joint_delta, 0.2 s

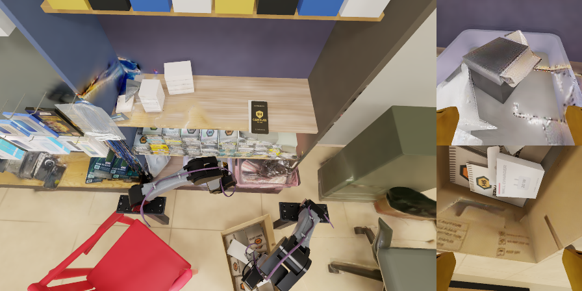R joints 139 145 51 11 -21 108, -267 -205 289, -31 -20 -93, 53 -85 0, 92. L joints -67 169 78 27 -66 -62, 292 51 288, 91 19 -37, 20 -98 -1, 93. Camera -187 8 1464, 46 2 -89, 5 -100 0

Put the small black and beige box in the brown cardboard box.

R498486490485499498501 L500500500500500500501
